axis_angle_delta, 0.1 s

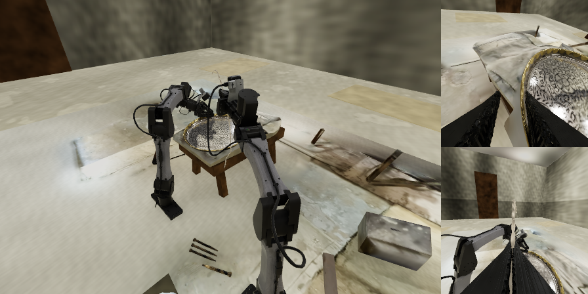R 231 167 561, 26 94 22, 96 -27 0, 2. L 402 435 327, 70 -56 -44, -58 -81 12, 42. Camera -287 -409 847, 55 62 -56, 74 -67 0

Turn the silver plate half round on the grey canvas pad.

right position: 0.0 0.0 0.0; rotation: -0.84 0.53 0.09 0.1; gripper: 0.0
left position: -0.1 0.3 2.3; rotation: 0.40 -0.57 0.72 0.9
